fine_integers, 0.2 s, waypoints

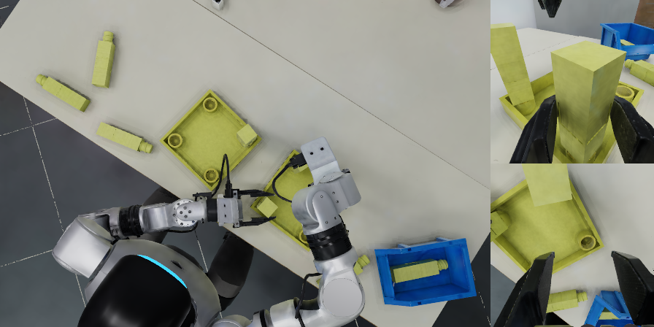R 321 -153 150, 11 -1 -99, 83 -54 9, 50. L 222 -89 81, 60 -80 -10, -80 -60 0, 42. Camera 228 -22 1043, 4 3 -100, 55 -83 0
32143,-15266,14981,27055,14710,1396,4961,22213,-8922,8145,17584,-8798,15959,4169

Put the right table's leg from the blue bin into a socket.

31708,-18188,14350,28124,13312,1890,5044,22224,-8904,8147,17587,-8791,15974,0
